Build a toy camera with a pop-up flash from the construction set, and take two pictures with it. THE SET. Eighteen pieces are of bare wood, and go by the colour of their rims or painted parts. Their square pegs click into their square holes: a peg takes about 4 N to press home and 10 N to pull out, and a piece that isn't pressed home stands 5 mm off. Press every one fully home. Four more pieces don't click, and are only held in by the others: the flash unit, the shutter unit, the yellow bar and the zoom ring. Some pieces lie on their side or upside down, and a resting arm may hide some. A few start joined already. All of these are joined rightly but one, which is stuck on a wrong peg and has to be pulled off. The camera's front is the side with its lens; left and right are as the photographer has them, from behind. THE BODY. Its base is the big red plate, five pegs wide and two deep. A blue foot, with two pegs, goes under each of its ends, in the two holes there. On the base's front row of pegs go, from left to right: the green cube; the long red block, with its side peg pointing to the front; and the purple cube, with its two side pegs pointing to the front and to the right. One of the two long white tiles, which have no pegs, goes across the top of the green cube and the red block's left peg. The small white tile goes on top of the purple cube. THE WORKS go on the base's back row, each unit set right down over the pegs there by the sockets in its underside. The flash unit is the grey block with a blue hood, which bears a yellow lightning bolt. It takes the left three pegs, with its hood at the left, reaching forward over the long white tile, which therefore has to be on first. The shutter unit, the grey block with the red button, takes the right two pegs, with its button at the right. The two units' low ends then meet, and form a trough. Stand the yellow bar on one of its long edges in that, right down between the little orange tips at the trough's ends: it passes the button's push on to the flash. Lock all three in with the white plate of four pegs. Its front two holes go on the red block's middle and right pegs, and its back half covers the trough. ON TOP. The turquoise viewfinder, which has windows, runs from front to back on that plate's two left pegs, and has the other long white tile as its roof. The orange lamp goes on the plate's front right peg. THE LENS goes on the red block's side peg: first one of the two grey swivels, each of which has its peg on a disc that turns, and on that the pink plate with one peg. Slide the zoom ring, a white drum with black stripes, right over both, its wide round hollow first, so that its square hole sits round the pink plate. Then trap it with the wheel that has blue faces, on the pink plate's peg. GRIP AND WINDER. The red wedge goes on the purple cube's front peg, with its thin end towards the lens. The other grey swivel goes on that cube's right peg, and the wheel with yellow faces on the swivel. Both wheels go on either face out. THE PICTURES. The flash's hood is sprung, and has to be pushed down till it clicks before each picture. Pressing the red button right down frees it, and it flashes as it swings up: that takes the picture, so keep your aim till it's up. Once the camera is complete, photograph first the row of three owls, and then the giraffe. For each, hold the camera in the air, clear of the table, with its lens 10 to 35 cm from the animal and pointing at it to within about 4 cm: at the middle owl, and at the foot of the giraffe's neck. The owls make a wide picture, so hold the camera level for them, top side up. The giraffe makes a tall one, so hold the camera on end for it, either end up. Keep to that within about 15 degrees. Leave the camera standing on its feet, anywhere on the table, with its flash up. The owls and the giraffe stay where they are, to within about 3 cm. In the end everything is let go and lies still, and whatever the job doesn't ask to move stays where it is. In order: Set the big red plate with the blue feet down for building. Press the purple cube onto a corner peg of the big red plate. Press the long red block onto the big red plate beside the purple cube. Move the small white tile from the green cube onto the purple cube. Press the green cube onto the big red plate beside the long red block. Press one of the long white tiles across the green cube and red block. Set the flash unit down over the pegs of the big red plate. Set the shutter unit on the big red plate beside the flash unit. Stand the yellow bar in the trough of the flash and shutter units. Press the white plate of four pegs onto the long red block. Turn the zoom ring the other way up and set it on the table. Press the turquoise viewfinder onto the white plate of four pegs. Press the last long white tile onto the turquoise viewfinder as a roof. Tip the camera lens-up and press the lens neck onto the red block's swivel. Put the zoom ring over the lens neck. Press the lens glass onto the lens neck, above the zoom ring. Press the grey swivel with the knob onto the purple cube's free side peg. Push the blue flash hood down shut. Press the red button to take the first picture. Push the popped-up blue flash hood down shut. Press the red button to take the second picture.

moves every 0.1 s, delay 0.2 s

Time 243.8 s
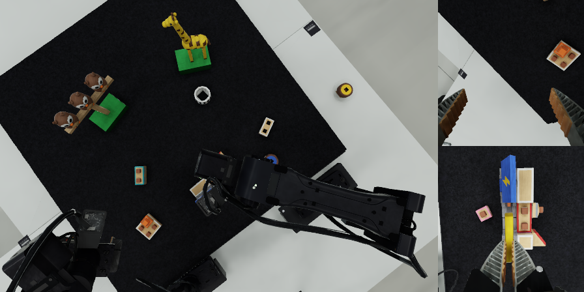C587 R503658234479596480435502576007 L422637198466594507592535480083

R500521501 L481505481498526499500
R500521501 L485506484499524499500
R498520501 L490513490500524499500
R496519502 L494521495501524498500
R496518502 L496522497501522498500
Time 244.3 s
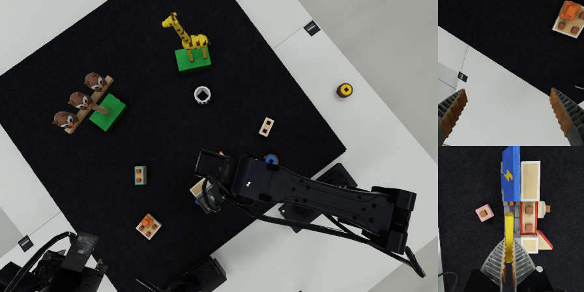C587 R503665234482596480435504576007 L413643187474596505587526459083

R496518502 L501524505503518498500
R496518502 L506525513504515498500
R496520502 L511529517504513497500
R496519502 L514527519504510498500
R496519502 L517526521504508498500
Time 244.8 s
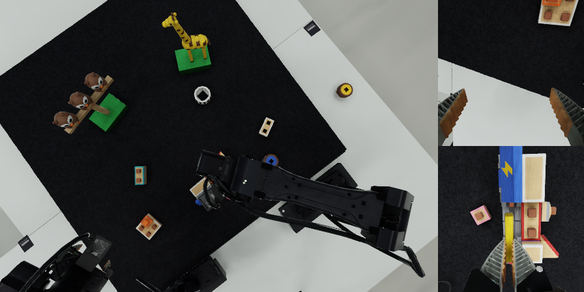C587 R503673233482596480435504576007 L414659183484599505580516442083

R496518502 L520526522504506498500
R496512502 L522525520503504498500
R496506502 L523524519503501498500
R497501502 L523523517503500498500
R499500502 L521520515503499498500
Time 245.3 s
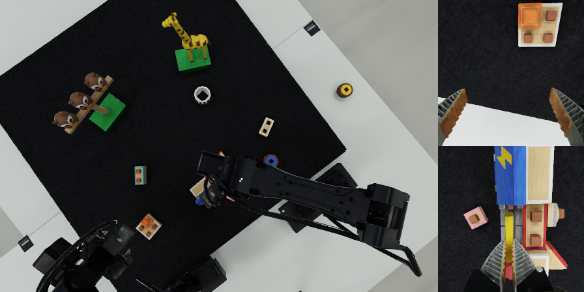C587 R503680234481596480435503576007 L424676187494600503575507434083

L519516513503498499500
L516511513504498499500
L512507512504498500500
L510504511504499500500
L509502510504499500500
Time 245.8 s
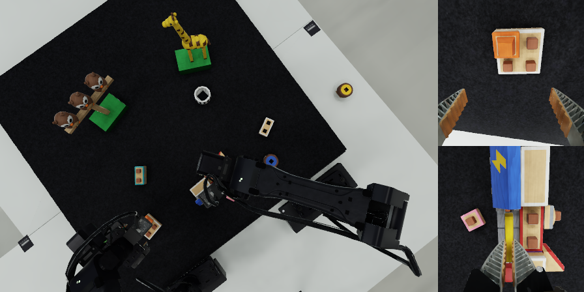C587 R502680234480596480435503576007 L431685188497600500575502434083

L509500510503499500500
L508499509503500500500
L508499509503500500500
L508500507
L508500508
